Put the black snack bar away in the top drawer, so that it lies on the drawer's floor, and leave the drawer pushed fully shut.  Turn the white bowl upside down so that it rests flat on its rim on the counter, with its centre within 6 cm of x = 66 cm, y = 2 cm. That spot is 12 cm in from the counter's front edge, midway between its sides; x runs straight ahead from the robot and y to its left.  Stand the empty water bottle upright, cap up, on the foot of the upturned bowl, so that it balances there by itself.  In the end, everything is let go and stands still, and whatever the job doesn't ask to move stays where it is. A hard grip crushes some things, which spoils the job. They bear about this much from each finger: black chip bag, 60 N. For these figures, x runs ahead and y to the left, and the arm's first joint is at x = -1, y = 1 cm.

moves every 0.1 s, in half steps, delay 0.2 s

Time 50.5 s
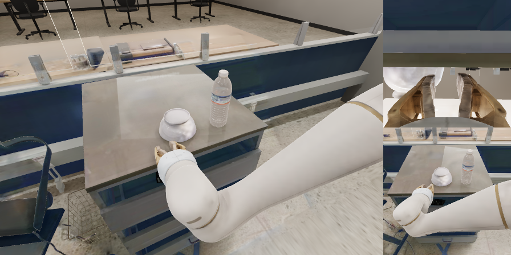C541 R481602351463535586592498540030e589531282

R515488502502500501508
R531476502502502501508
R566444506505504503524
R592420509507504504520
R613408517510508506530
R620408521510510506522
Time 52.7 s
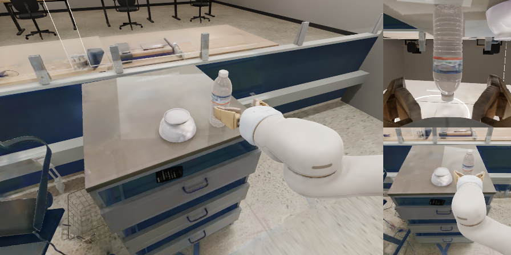C541 R532574367473522594596498528109e623532249

R469526586
R467534585497498498495
R471532574497498498495
R482524552497500501493
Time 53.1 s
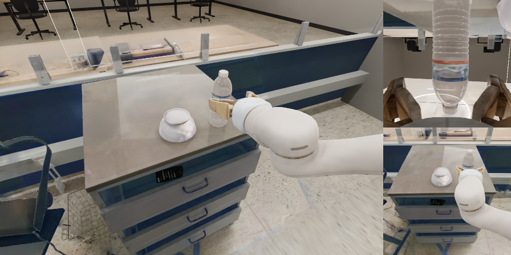C541 R528576382472521594596498529108e617530259

R486518531497500501495
R491510516498500499460
R494506506498500499460
R496504500500500500460
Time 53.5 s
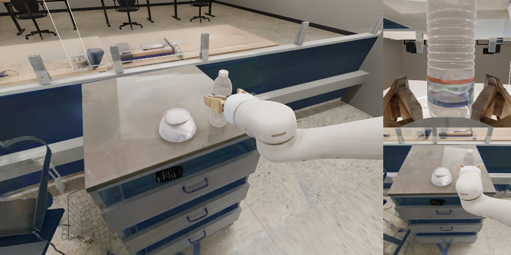C541 R526579389472522593596498529094e612530266

R497502501500500500460
R496504500498500499460
R496504500498500499460
R496502500500500500460
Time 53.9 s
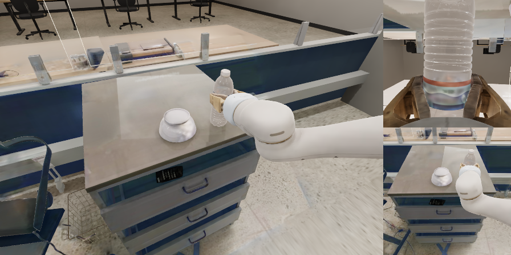C541 R526579389472522594596498529059e611530267

R498502499
R498490499
R500478500
R500444500
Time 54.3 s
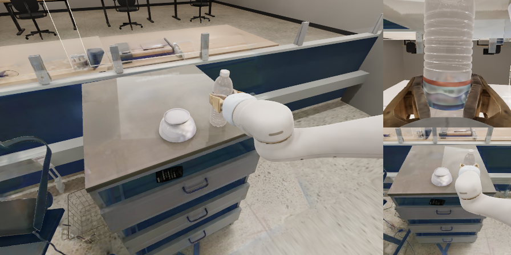C541 R526579389472523593596498529059e611530266

R503416499
R504410500
R506418501
R506442501
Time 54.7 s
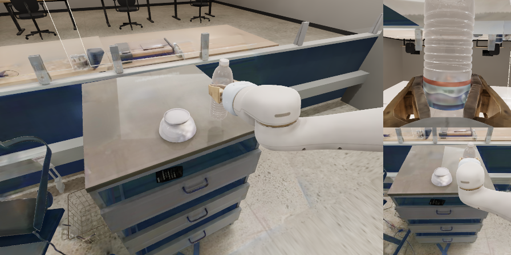C541 R525569389472523593596497529059e613530265

R506460501
R504480500
R504488500
R505494499
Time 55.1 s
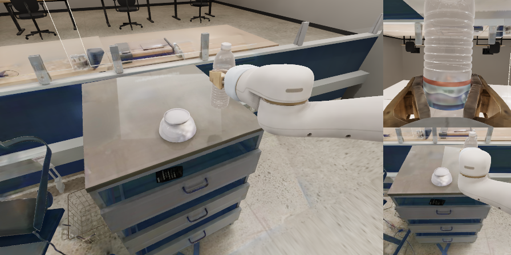C541 R525559389472523593596498529058e614530263

R505494499
R507494500
R504496500
hold
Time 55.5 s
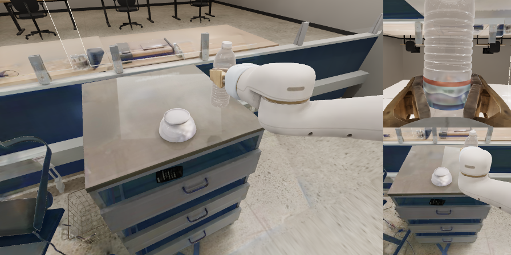C541 R525558389472523593596498529058e614530263

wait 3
R476498498
R452496495500498500490
R409502487
R385506482498496499490
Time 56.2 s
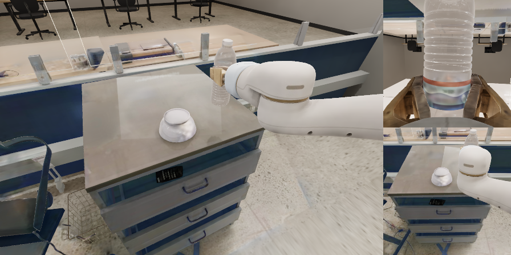C541 R523557389473522594596498528058e613530264

R367512474498492499490
R371518472500494500490
R392524475
R411528479
